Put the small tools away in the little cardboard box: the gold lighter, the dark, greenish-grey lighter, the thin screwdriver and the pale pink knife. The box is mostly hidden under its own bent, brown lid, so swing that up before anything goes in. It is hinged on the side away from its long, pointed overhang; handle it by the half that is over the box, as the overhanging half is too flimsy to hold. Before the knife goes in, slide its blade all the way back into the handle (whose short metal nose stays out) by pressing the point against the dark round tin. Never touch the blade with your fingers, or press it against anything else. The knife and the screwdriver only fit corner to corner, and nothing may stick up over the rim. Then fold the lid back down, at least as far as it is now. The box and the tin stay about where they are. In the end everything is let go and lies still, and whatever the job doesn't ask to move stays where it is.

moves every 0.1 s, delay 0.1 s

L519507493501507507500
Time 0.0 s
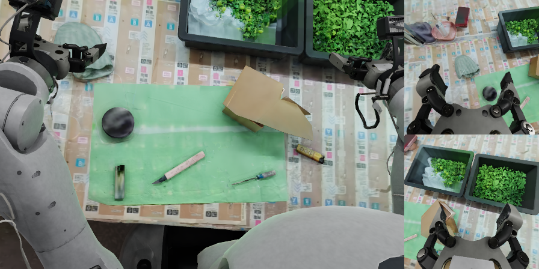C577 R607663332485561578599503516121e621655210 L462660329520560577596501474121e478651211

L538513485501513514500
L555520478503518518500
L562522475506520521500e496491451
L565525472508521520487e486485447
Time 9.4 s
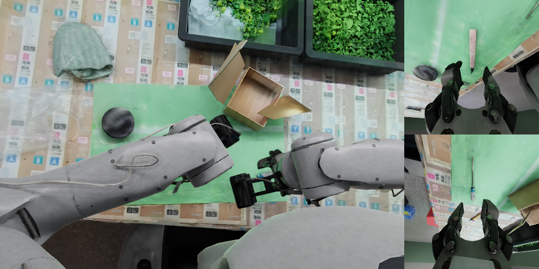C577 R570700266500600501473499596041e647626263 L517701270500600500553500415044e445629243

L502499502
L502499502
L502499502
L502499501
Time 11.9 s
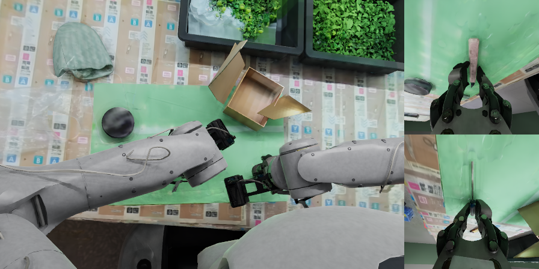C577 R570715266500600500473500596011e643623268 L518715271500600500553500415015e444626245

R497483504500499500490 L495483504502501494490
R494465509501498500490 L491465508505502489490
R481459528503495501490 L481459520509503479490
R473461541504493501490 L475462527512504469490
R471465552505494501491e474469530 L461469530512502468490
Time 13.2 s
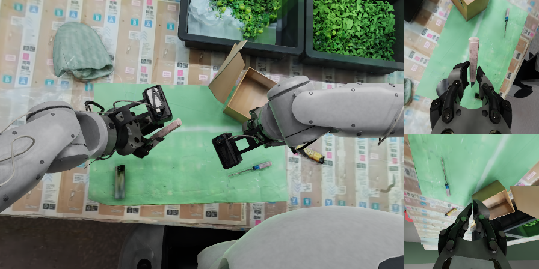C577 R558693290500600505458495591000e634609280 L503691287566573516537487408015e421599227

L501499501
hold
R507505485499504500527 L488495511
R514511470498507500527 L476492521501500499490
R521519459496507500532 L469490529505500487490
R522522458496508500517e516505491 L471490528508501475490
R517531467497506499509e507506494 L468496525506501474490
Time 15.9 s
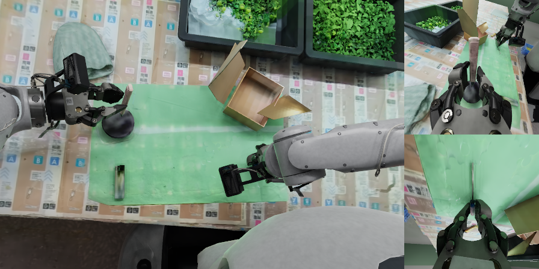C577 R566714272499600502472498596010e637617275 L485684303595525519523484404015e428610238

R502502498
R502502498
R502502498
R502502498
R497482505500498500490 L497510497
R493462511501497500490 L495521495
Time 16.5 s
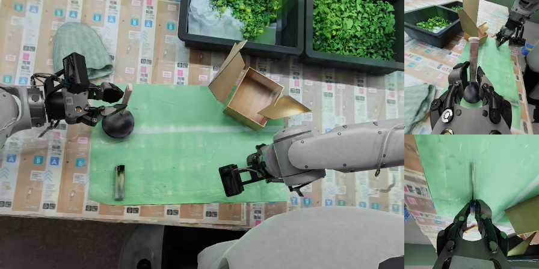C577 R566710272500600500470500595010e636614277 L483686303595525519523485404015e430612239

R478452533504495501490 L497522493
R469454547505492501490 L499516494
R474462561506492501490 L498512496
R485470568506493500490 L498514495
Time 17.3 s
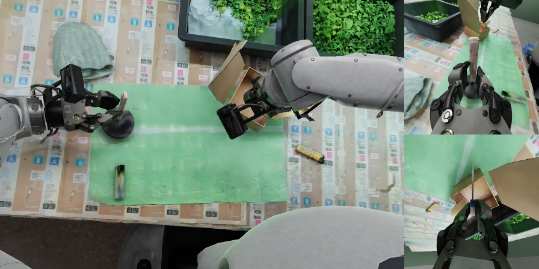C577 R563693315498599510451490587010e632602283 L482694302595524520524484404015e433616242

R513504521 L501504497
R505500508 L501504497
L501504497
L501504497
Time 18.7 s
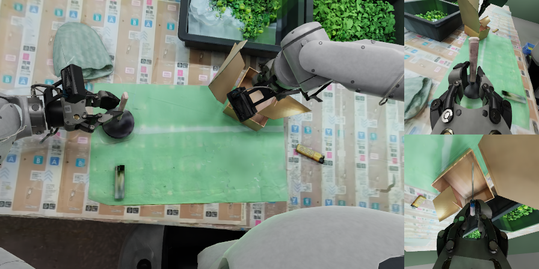C577 R565694319499599512450489586010e632602283 L482694302595524520524484404015e433616243

R499523499 L500503497
R500532497 L500504497
R500533497 L500504497
R501528498 L500503497
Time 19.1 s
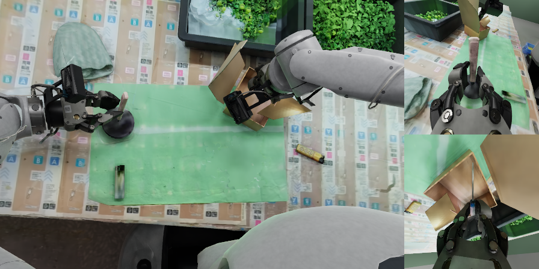C577 R565704319498599512450489586010e630606282 L482694302595524519524484404015e434616243

R501523498 L500503497
R500517499 L500504497
R500513498 L500504497
R500508499500500500506 L500503497e500497505
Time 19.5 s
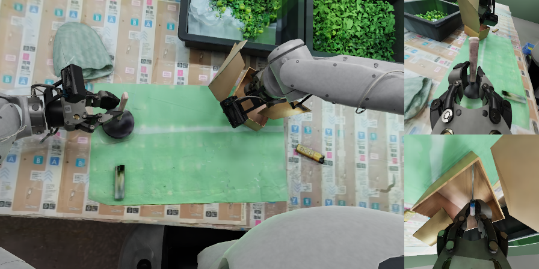C577 R565710318499599512450489586010e628609282 L482694302595524519524484404015e434615243

R501504499 L500503497e500496505
R501502499500501500514e498495502 L500504496
R500502499500501501508e498494503 L500503497
R500482501 L512491499499500504490
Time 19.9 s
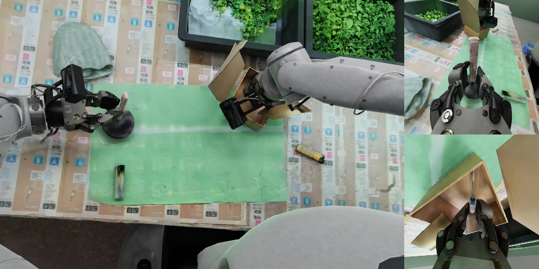C577 R565712318498599512451489586020e629608282 L482694302595524519524484404015e432612243

R500463501 L524479501498499508490
R505449498499507502500 L545478499499499512490
R512444492498514503500 L558482500500498517490
R527458479497521504505 L568485494499499519490
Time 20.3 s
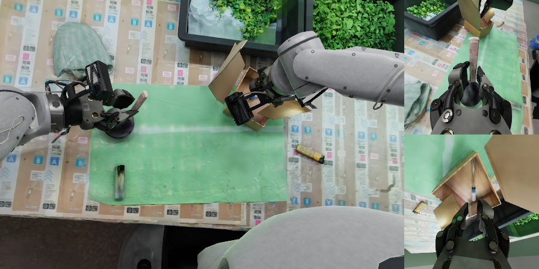C577 R567694315498600509460491591019e637602281 L496691301587545521530487405015e426605239

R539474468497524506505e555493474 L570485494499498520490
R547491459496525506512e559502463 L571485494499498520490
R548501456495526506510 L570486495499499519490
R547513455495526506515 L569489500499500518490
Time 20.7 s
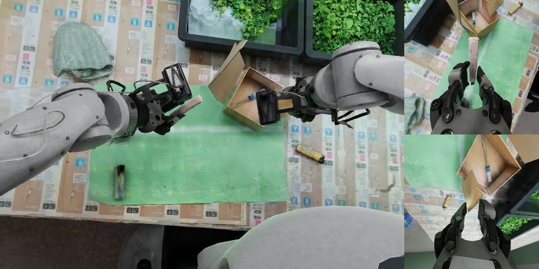C577 R584687301493600507495493600031e656598269 L521689300565572524538496408015e429604244

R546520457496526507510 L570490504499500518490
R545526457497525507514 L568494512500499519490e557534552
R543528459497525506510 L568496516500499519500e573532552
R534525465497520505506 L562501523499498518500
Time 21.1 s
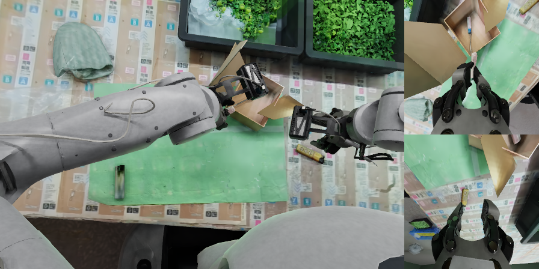C577 R600696286485598508531497595048e671599251 L546689303538589524541507409000e447613261

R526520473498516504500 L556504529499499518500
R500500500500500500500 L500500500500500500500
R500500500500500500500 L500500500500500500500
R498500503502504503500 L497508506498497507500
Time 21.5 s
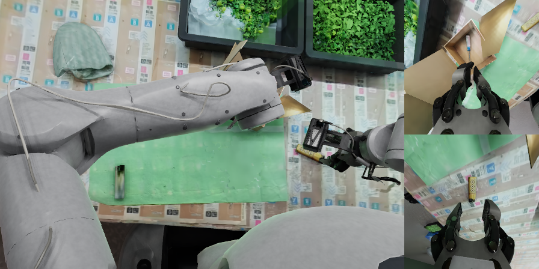C577 R605699282483598510540498592049e676599243 L554692308524594522541511409000e465616272

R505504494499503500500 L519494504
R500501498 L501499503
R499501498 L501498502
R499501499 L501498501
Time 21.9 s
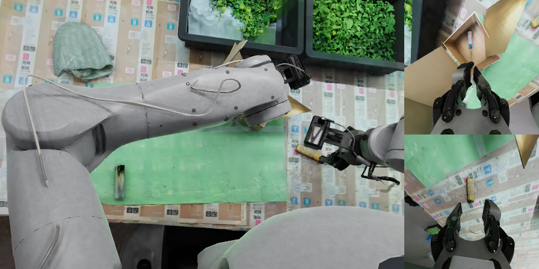C577 R606699281483598510541498591049e676598242 L556691309524595522541511409000e467617273

L502498501
L501498501
hold
hold
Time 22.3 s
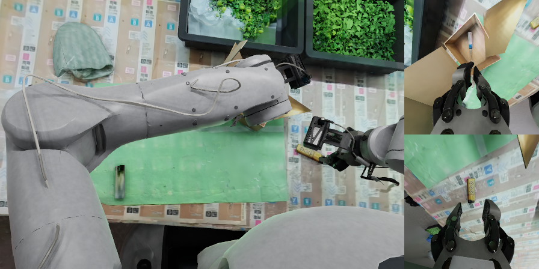C577 R605700281483598510541498591049e676598242 L556691309524594523541511409000e465616272

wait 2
L483502491502502497519
L466504481503504494519
L448512473502504493533
L443514472502504492522
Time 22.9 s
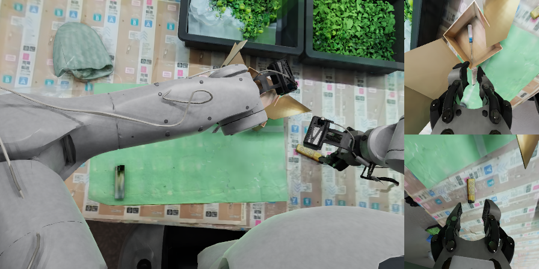C577 R605700281483598510541498591049e676598242 L546691304534591525537512408026e453615265

L449515478501503494514
L460513484501502495500e466494464
L479507492e483500479
L492505495
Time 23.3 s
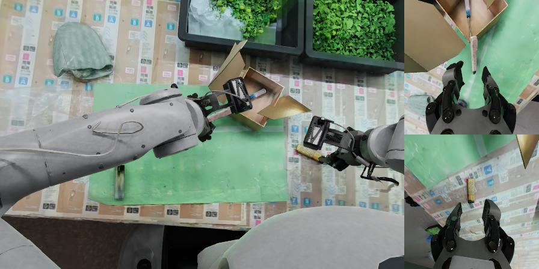C577 R605700281483598510541498591049e676598242 L529696298541587526535511407040e437612253

L502500498
hold
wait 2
L504508498508494502500
L507515497517488504500
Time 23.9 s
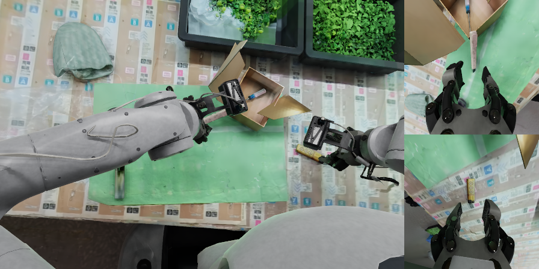C577 R605700281483598510541498591049e676598242 L529696300538586535540518410040e438615251

L512522488516489504500
L512524491515489504500
L509522498508494503500
L508521500
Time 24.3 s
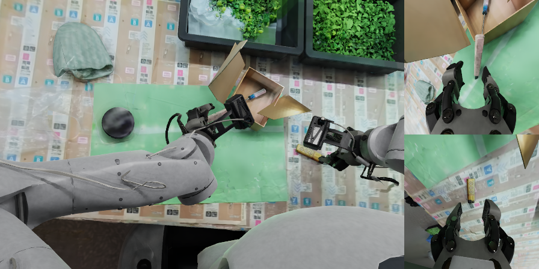C577 R605700281483598510541498591049e676598242 L534704298528578557551538423040e444623250

L503513508
L502509506
L501505503500500500460
L500502500500500500460e501504496
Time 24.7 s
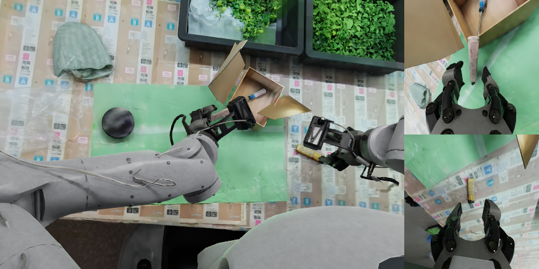C577 R605700281483598510541498591049e676598242 L535708301528577557551539423021e447626250

L500501499500500500475
L499501499500500500485
L499501499499500500485
L499501499499500500485
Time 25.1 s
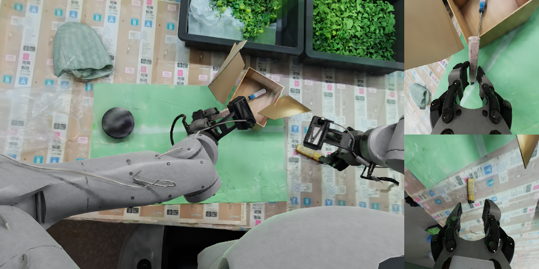C577 R605700281483598510541498591049e676598242 L535708301528577557551538423016e447626250

hold
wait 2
L505484502497500502490
L510467504495501503490
L533456520491503504490
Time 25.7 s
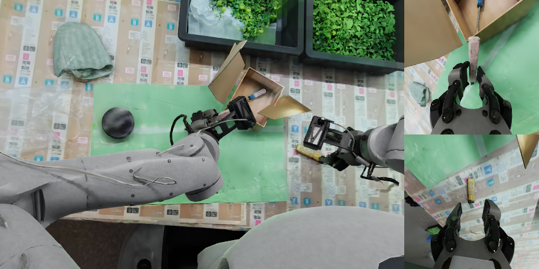C577 R605700281483598510541498591049e676598242 L536703300525582552549536420016e451625254

L547461527486503507490
L557469535487502506490e564500543
L556483534486502507490e573497537
L546494528488501506490
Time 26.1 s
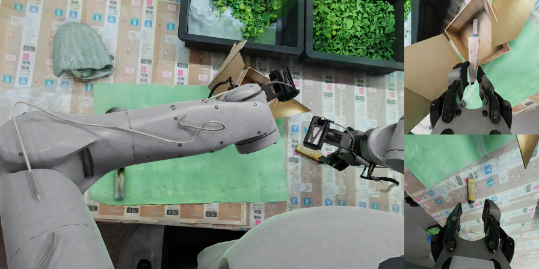C577 R605700281483598510541498591049e676598242 L555694309516594529542520411016e468623267

L536496524492501505490
L518499513496500503490
L507497507
L500498503
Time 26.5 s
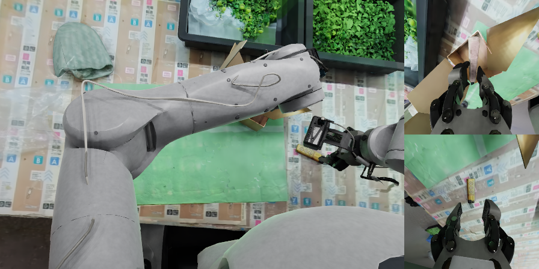C577 R605700281483598510541498591049e676598242 L564694314512597521540515410016e484622273

L501498502
L501498502
L501498502
L501499501
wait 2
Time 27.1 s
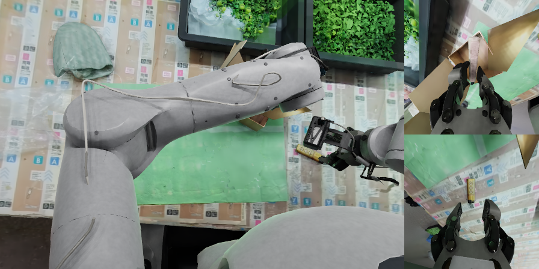C577 R605700281483598510541498591049e676599243 L564693315512597522540515410016e484622273

hold
R500516497499501500500 L499508499500501499490
R500533494499502500500 L498516498
R500536492 L494523497499500499490
R497529494 L494523496
R496520498 L494521497
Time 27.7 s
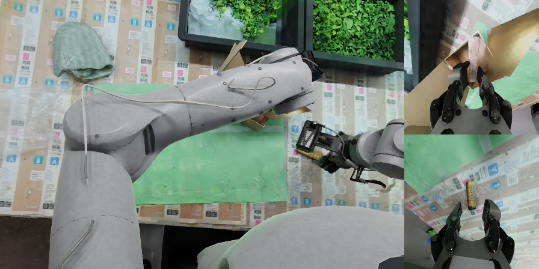C577 R605711280483598510543499590049e673603246 L564700314515596522540515410016e484624272

R497514498 L496518497
R499508499499500500460 L499516498496501502490e509498502
R500504498499500500460 L500516498493502505490e518496505
R500501498500500500464 L500511502494501506490
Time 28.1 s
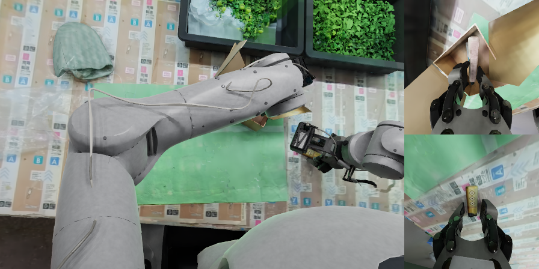C577 R604715280483598509543499590023e672605248 L563707314512598517538511408016e487624271

R500501498500500500477 L500508501493500506490
R500501498499500500477 L500506500493500506490
R500500498499500500477 L500504501493500506490
L501502501496500503490
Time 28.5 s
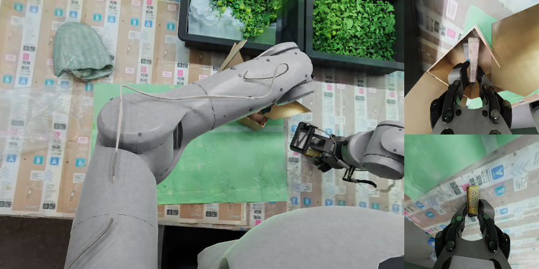C577 R604715280483598509543499590023e672605248 L563709313503600506536505407016e495623272

hold
hold
hold
L500500500500500500514
L500500500500500500506
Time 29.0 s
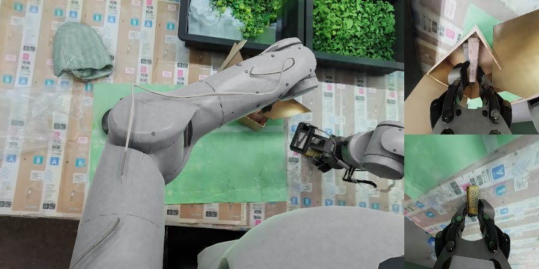C577 R604715280483598509543499590023e672605248 L563709314502600506537505407017e497622273

L500480500
L500460500
L485457492
L469464481e449484509
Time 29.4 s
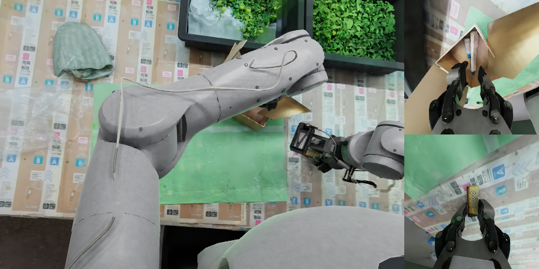C577 R604715280483598509543500590023e672605248 L561697312502600506537505407021e489619274

R496481503500495500490 L453485471e439487502
R492463507500491500490 L445500468
R478450525503483501490 L441508462500492500508
R469448534503475501490 L443508460499483499508
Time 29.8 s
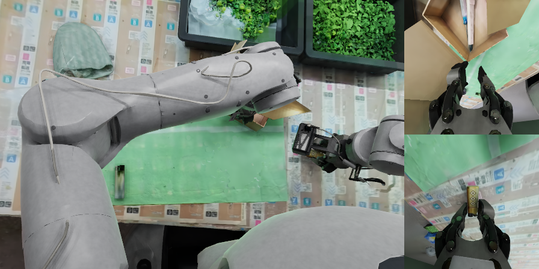C577 R601704281483598503529502596023e671602251 L540694300503600507543505410024e466616271

R460451541503472502490 L444509459499476498510e441495470
R457455544503472501490 L444508460500471497506e443491464
R453471548503472501490e463502544 L442508459500471498510
R448485551503471501490e453508546 L443508457500470498507
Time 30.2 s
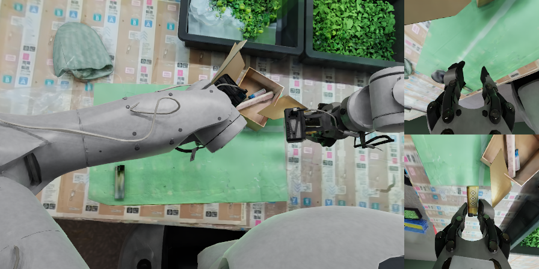C577 R585688296481598496487501599023e661599264 L517697285503599510575504434036e443613257

R448504546502473501490 L444507458500470497510
R448514543502474501490 L443508458500470497507
R459516533501479500490 L443508459500470498508
R467514525500484501490 L445507458500470499500
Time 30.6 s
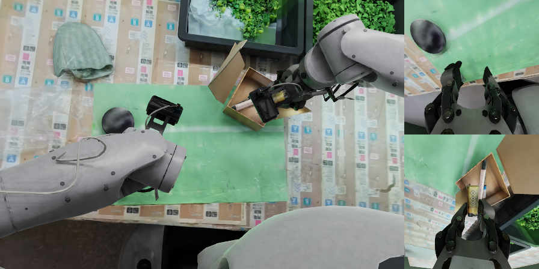C577 R566693313484598490449500586023e641603279 L492700269503599514598500480049e425606233

R482508513500492501490e474495512 L456506465500476500500e482476453
R493502505e489486508 L465505471500483500500e489478466
R501498505 L482503483499491500500
R500497505 L493501491
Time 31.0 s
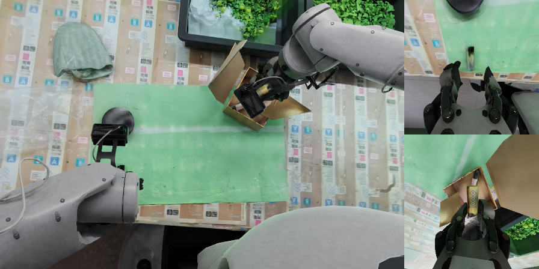C577 R563694315484598489445500583023e634602282 L480701261500599515600500501050e420599221

R499498504 L501500498
R499498503 L501500497
R499498503 L501500498
R499498502 L500500498
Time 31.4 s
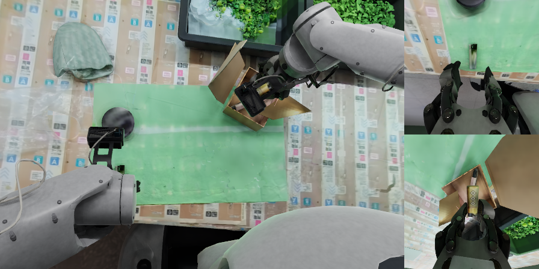C577 R563694315484598490445500584023e634602282 L481701260500599515600500501050e420599220

hold
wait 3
R500514500500501500490 L500515501
R501528499500502500490 L499530502
R502533496 L499532501
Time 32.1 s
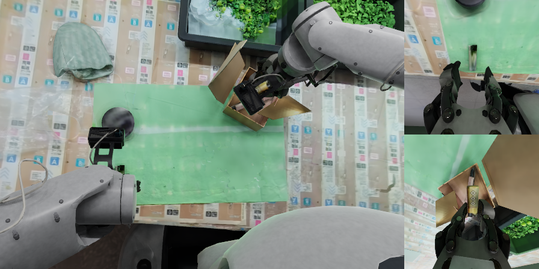C577 R563698317483598491446498584023e633603282 L481707261500599515600500500050e421601220

R501530495e488504502 L499526501
R500522496e488497505 L500518502
R503515500 L500513501
R502507501 L500507500500500500460
